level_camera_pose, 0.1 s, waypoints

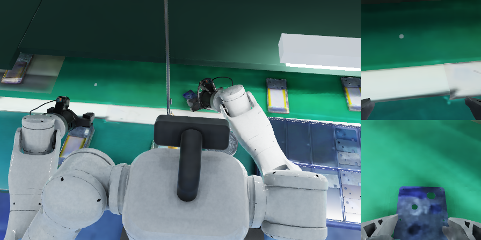R 55 1026 796, -50 64 59, 78 2 63, 44. L -337 923 659, 14 64 75, 98 0 -18, 78. Camera 1044, 0 83 56, 100 0 0
R514756449450564559578502563044 L416731415514564575598500482078

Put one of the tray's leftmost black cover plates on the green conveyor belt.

R510756451451564559577500564033 L416731415513564575598501482079
